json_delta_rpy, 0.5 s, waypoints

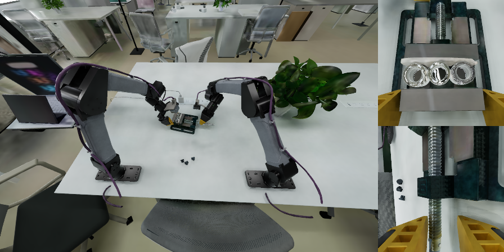R 296 -49 30, -61 53 -59, 63 -12 -76, 28. L 322 120 38, -13 -63 -77, -98 20 0, 80. Camera -79 2 554, 55 4 -83, 4 -100 -2

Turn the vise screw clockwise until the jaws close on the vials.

{"right": {"position": {"x": -7.4, "y": 8.9, "z": 8.7}, "rotation": {"roll": -4.6, "pitch": -20.9, "yaw": 0.9}, "grip": 0.42}, "left": {"grip": 0.75}}
